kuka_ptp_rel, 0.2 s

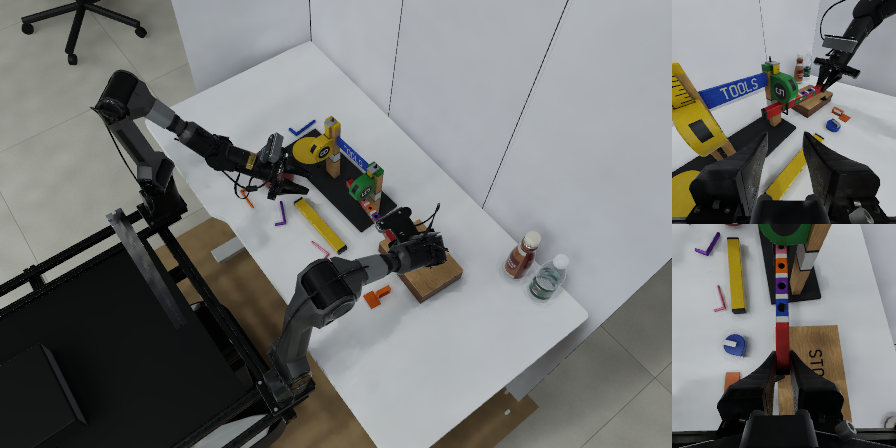R joints -2 102 -73 35 65 -106, 364 -222 105, 14 52 -84, 99 -9 10, 15. L joints -46 78 -31 -3 -24 4, 277 36 146, 67 -66 -34, -70 -72 0, 43. Camera -151 -672 1291, 31 42 -85, 81 -59 0

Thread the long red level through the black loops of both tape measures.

R: PTP_REL {A1 2.19, A2 1.94, A3 -2.87, A4 -0.10, A5 0.73, A6 0.59}
R: GRIP(0.0)
L: GRIP(43.9)
